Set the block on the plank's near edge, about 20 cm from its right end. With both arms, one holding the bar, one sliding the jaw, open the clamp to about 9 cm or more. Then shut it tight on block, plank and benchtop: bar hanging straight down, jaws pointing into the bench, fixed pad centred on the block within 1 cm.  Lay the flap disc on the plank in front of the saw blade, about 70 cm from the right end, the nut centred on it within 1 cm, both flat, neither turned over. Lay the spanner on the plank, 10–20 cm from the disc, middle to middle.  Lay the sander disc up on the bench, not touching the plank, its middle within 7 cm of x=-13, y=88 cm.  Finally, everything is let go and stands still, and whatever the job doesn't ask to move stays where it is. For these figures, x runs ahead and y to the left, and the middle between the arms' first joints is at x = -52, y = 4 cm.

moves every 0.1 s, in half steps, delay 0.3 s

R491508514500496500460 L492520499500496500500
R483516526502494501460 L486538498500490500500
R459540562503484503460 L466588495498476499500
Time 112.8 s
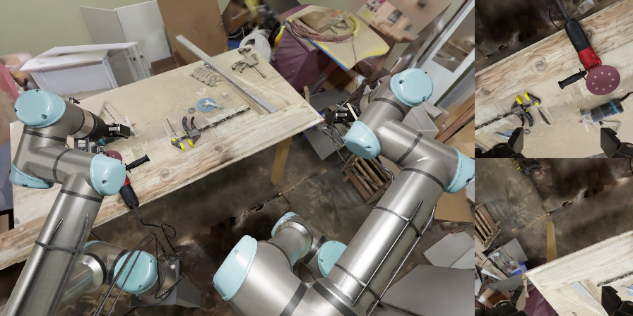C557 R583661387494588547400496494088 L401662376497588547400499495087

R436560593507476504490 L448632491496464499500
R415578624509470505477 L434672489497454497500
R399592642511464506493 L423700485497448497500
R391600654511462506500 L417716483497444497500
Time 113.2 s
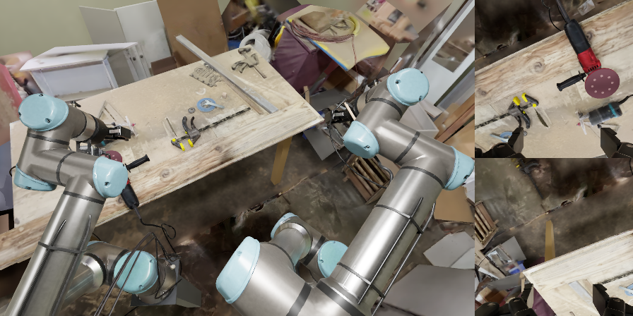C557 R582662389493588547400496493071 L400665375496588547400499492087

R385604660510460508500 L413724482495442496500
R381606663510458508500 L413724482495442496500
R379608664510458508500 L416722481494442498500
R379608664510458508500 L428686483496452499500
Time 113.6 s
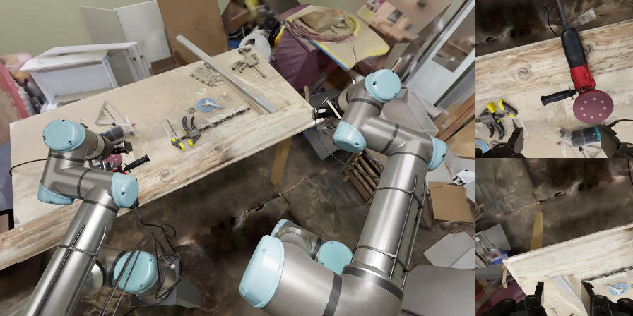C557 R571673406484585549403495478047 L391689374487589543404500471087

R379608663510458508500 L442652485496460499500
R381606665513458506500 L459602489498474499500
R381606665513458506500 L475562492498484499500
R383606666513458506500 L487534496500492500500
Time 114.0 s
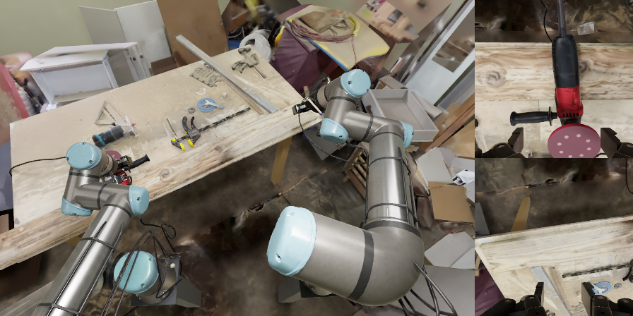C557 R559685423474583549407493463048 L382712373479590538412500452087

R383606666513456506500 L492516498
R383606666513456506500 L496508499
R383608666513456506500 L498504499
R383608666512458508500
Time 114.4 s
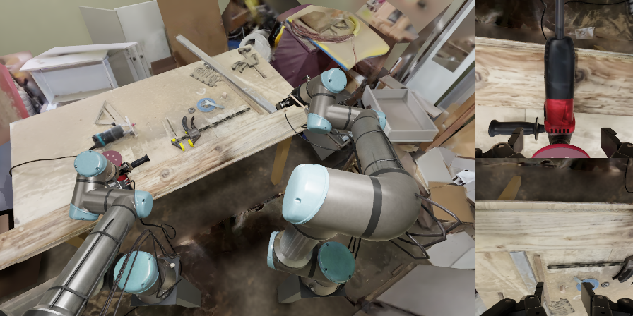C557 R545697443463580547415492447048 L378724371476591534418500443087

R383608666510458508500
R383608666510458508500
R383608664511458506500
R383608664513458506500
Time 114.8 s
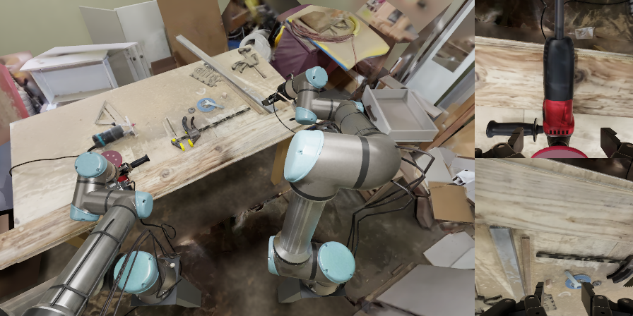C557 R531710463453577544426493433048 L377725371476591535418500442087

R381608663513458506500
R381608663512458508500
R381608663510458508500
R385606658510458508500
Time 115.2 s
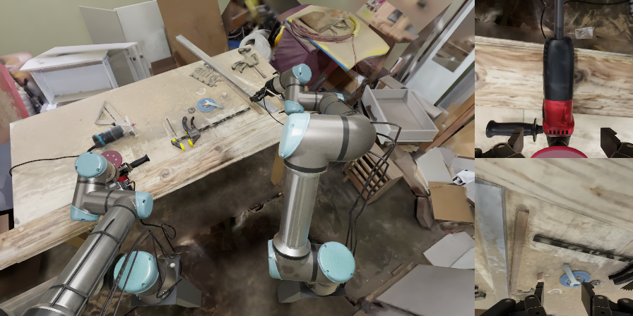C557 R516724485443573537441495419048 L377725371475591535418500442087

R389604653510460508500
R406588625509466505500
R425572600507472504500
R449548565506482502500
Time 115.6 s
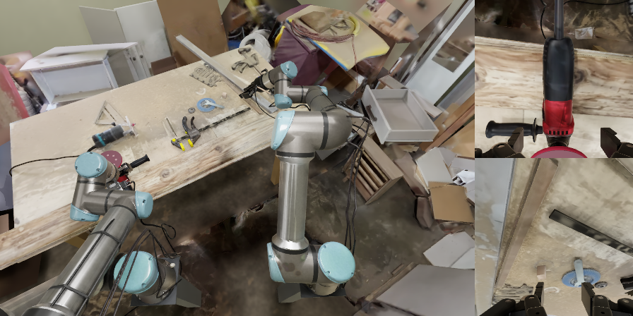C557 R504735503436570531454497411048 L377725371475591534418500442087

R469530538504488501500
R481516519502494501500
R491508510
R494504504
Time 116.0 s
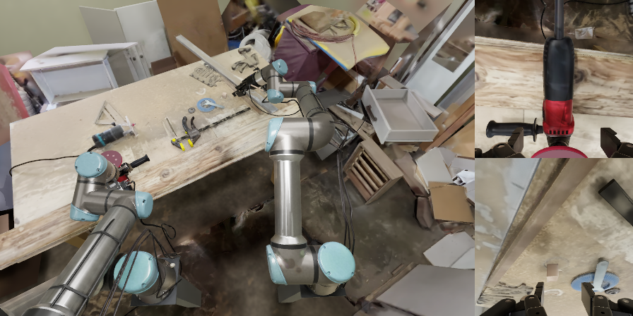C557 R493745518430567524467499406048 L377725371475591534418500442087

R496502501
R497502501
hold
hold
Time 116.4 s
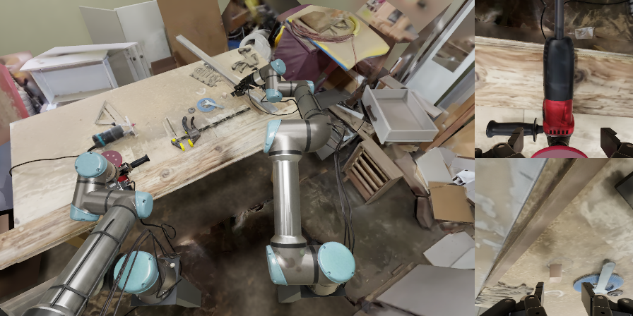C557 R491747520430567523469500405048 L377725371475591535418500442087

hold
hold
hold
R495504503 L497508503
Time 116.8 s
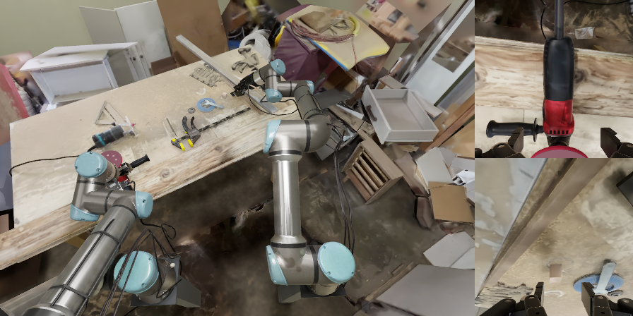C557 R491747520429567523469500405048 L377725371475591535418500442087

R487510506 L494516506
R470526515 L487538515
R452538524 L481560521
R439550531 L474580527
R431558532500502500500 L470592534
R432560528 L470598534
R435558525 L470598534
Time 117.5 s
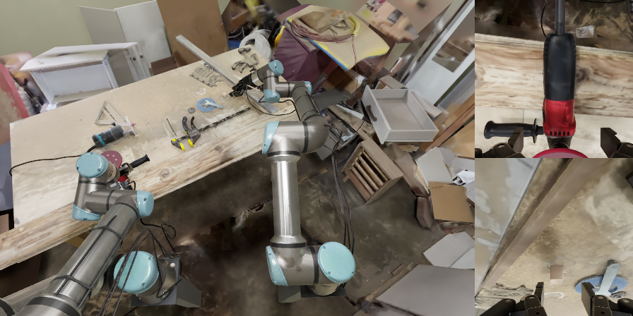C557 R489749521429567523469500405048 L376727373476590535418500442087

R450548519 L472596533
R460538514 L473592531
R474524508 L476586528
R485514506 L477580526
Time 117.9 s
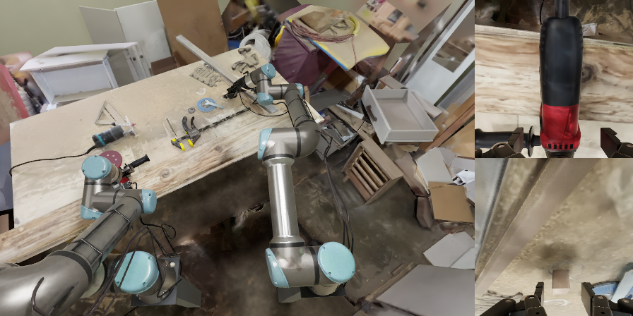C557 R480756525429567523469500405048 L373739378476590535418500442087

R493508502 L481566519
R497504501 L485552514
L491534508
L494522504
